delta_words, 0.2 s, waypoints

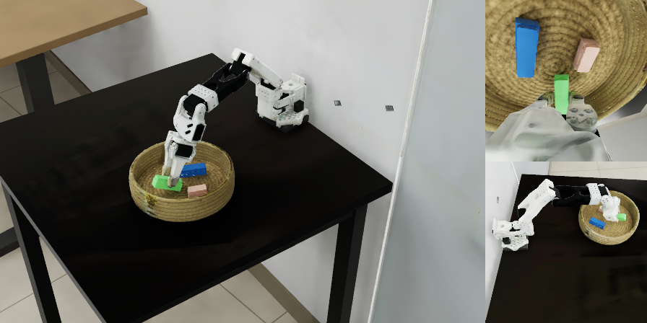R -144 817 992, -33 87 -37, 42 -22 -88, 18. Camera 854, 0 61 79, 100 0 0

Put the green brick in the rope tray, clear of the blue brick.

R left 3 up 2 away 2 tipaway 0 open 15
